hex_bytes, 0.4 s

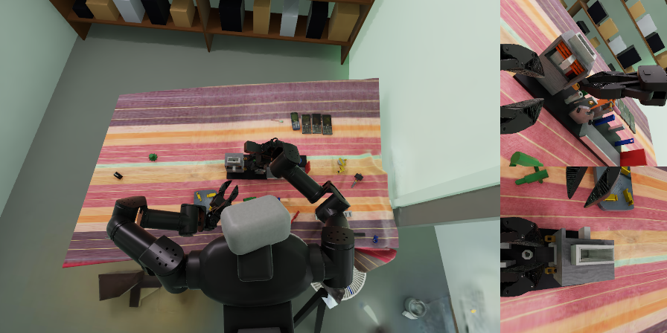R -25 1184 383, -51 86 1, 2 1 100, 25. L -103 1194 275, 40 43 81, 70 43 -57, 32. Camera 1286, -1 96 30, 100 2 0

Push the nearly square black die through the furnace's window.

7FA8038057F77FD80F92D800800800800800800A44
